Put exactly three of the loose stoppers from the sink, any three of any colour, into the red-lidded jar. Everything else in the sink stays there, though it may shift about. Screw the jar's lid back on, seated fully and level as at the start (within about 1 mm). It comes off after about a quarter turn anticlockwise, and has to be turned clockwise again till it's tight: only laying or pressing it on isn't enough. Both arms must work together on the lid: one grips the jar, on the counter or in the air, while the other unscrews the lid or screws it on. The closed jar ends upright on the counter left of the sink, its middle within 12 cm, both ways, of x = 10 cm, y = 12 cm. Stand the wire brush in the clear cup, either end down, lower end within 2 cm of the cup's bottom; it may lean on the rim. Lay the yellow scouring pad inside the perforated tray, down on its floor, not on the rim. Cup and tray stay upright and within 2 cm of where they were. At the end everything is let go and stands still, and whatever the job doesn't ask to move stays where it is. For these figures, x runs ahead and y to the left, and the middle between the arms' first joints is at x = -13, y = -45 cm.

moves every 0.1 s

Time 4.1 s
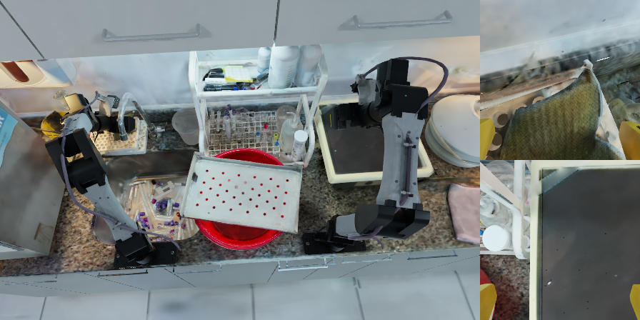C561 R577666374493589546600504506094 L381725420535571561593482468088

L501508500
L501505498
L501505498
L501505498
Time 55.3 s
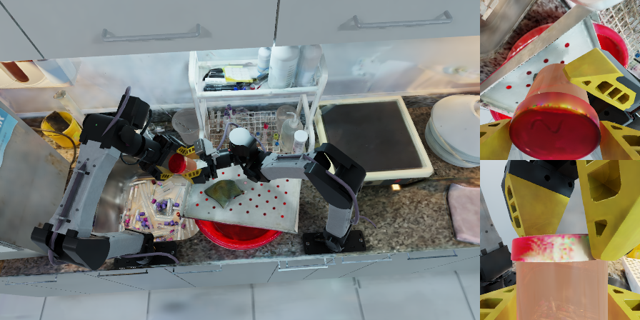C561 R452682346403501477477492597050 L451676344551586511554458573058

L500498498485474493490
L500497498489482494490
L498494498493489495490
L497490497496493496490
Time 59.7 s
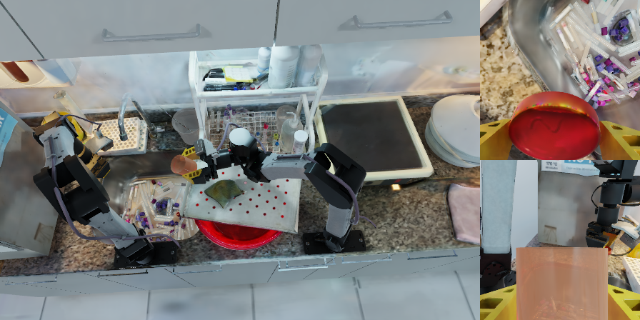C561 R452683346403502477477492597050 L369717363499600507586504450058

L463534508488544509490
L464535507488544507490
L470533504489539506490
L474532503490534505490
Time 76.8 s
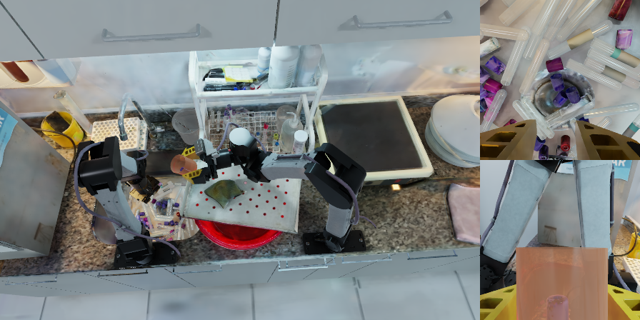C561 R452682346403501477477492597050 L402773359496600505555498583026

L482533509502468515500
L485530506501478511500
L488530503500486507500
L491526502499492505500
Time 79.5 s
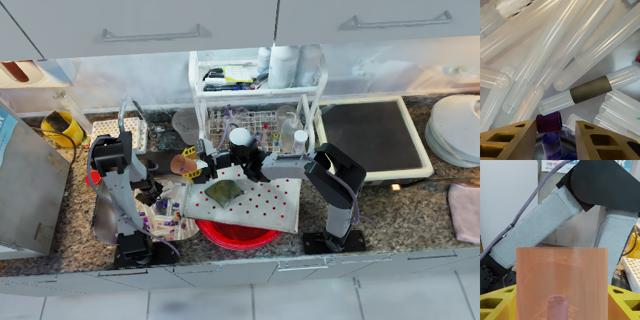C561 R452682346403501477477492597050 L397790363483598510555501584026

L505512489496506497500
L504511491497504498500
L503506496499503498500
L503504497499502498500
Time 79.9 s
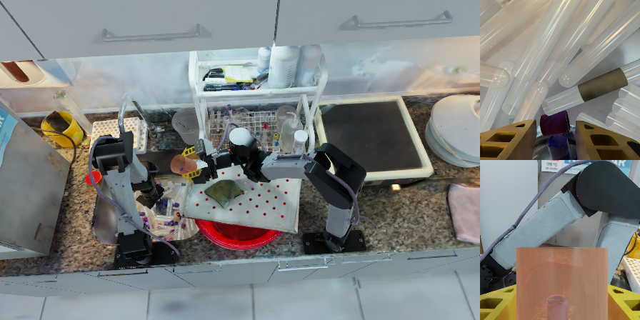C561 R452682346403501477477492597050 L398792361484598509557502582026

L503504496499502498500
L503504496499502498500
L503504496499502498500
L503504496499502498500
L503504496499502498500
L503504496499502498500
L503504496499502498500
L503504496499502498500
L503504496499502498500
L503504496499502498500
L503504496499502498500
L502498497499502498500
L501492499499502498500
L502488498500499496500
L504485500501495494500
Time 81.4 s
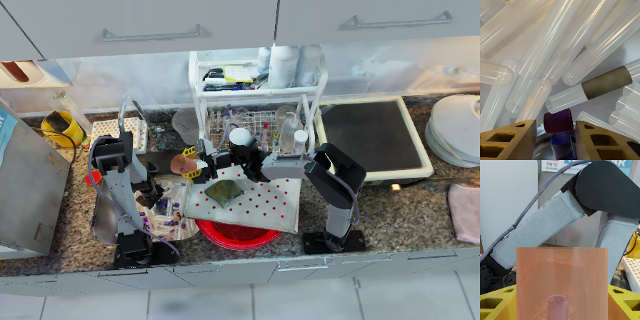C561 R452682346403501477477492597050 L398792360484599507556503582026

L508485500502489491500
L511487499504483489500
L514491496504478487500
L516493493503475486500
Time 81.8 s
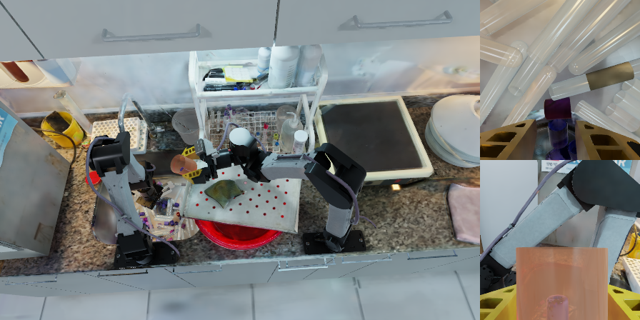C561 R452682346403501477477492597050 L400790359491599507543498590026

L516494493503477486500
L515495496503479487500
L511494499503485490500
L508494501503491493500
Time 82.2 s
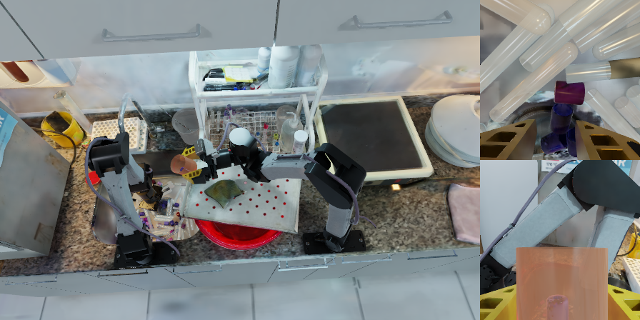C561 R452682346403501477477492597050 L403791358498600507525494597026

L506494500502495495500
L504493500502498497500
L504494500502499497500
L503494500502499497500
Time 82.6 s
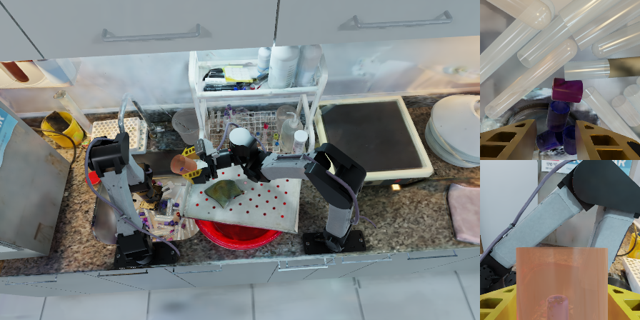C561 R452682346403501477477492597050 L404791358500600507522493597026

L502493502
L501494503
L501497502
hold
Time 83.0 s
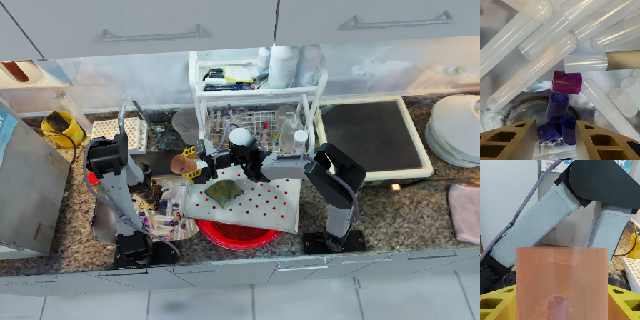C561 R452682346403501477477492597050 L404789358502600509521491597026

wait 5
L502504500499507501500
L504509501499514501500
L503513501499513501500
L502517500499510501500
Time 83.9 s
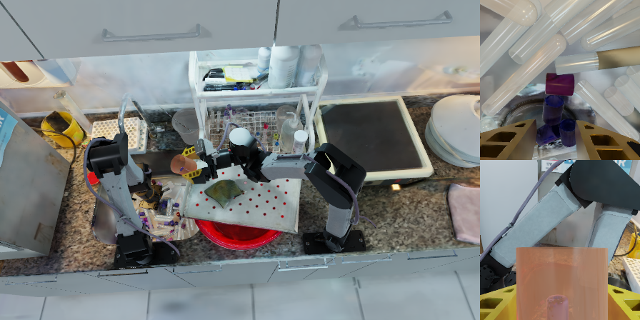C561 R452682346403501477477492597050 L404790359502599511528489596026

L503519497498506500500
L503519495497504500500
L503515496497503500500
L502512497498503500500
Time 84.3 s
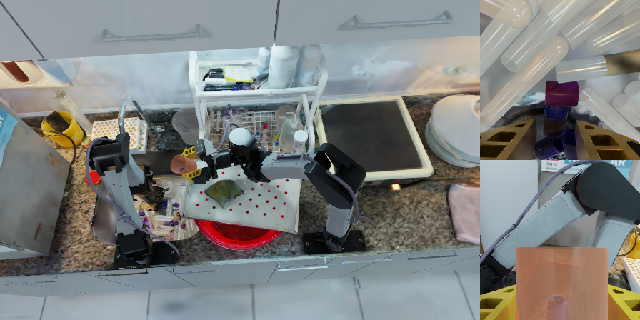C561 R452682346403501477477492597050 L404793358502599510529490595026

L502509498498503500500
L503509497497503500500
L503509496497503500500
L503509496497503500500
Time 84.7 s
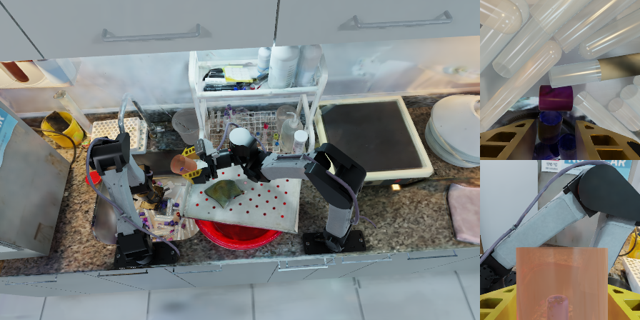C561 R452682346403501477477492597050 L404794359502599510530490595026

L503507494497503500500
L502504497
L501502499
hold
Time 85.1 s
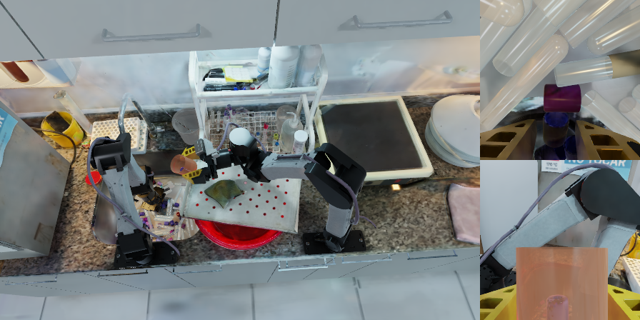C561 R452682346403501477477492597050 L404795358502600509532491594026

L501502499
hold
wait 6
L501502499500500499495
L501502499500500499495
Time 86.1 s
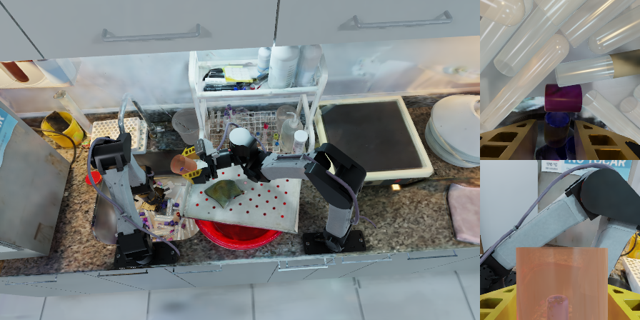C561 R452682346403501477477492597050 L404795358501600508532492594024

L501502500500500499490
L501502501500500499490
L501501501501500499491
L502501503501499499495
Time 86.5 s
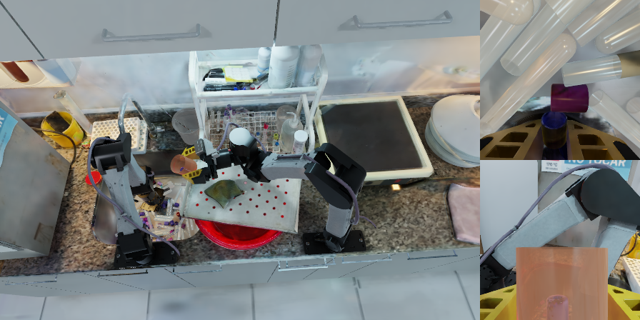C561 R452682346403501477477492597050 L404795357501600507532493594014

L502501503
L502501503
L502501503501499499505
L502501503
L502501503
L502501503
L502501503
L502501503
L502501503
L500485512505499499500
L498470521510499500500
L495449526512501500500
L491433527513503501500
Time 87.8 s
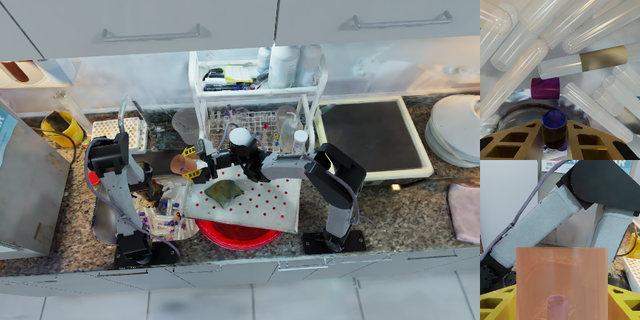C561 R452682346403501477477492597050 L404787362501599513533487593013

L495436511508514499500
L501446494503524496500
L506453484502533495500
L508453487506539494500
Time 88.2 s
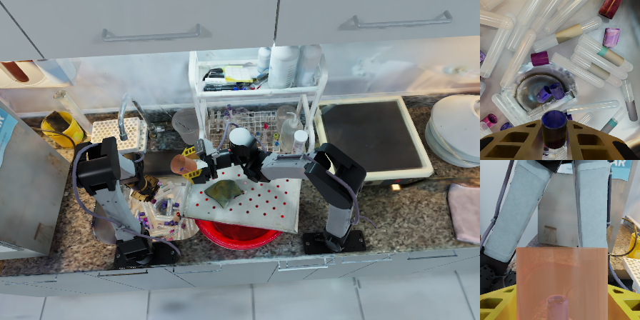C561 R452682346403501477477492597050 L405770360509599512553485583013

L511449489511543493500
L513448488513546492500
L517447486516547491500
L518446485519548490500
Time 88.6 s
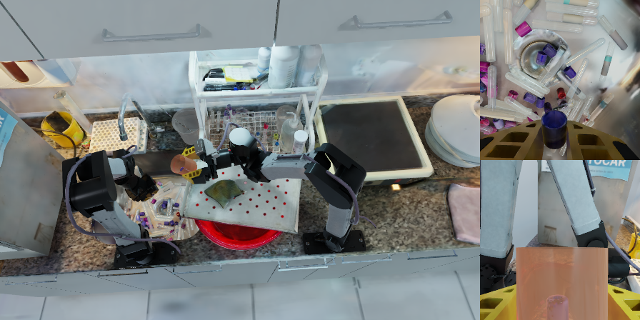C561 R452682346403501477477492597050 L409755354524596510581474552013

L520443488524547491500
L521441491527546491500
L523437494529545493500
L524433496531544494500
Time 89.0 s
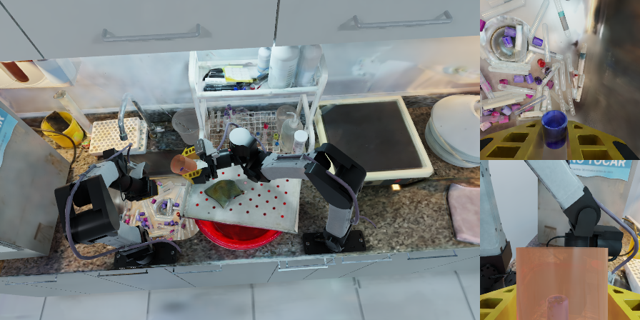C561 R452682346403501477477492597050 L416738347540591512591459506013

L525425499533543496500
L527419498534542497500
L529414499532536500500
L531410500530531502500
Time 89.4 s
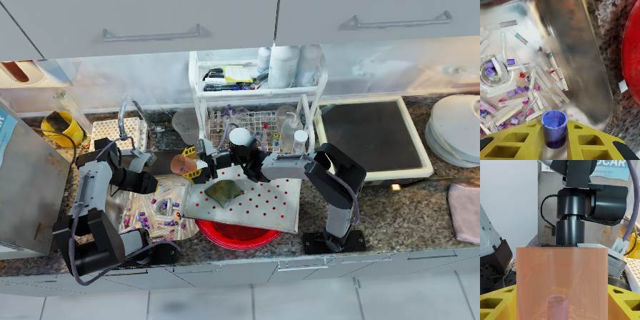C561 R452682346403501477477492597050 L423717345547587516585460465013

L532409500525523502500
L531410498520516501500
L531414496516510498500
L530418493513505496500
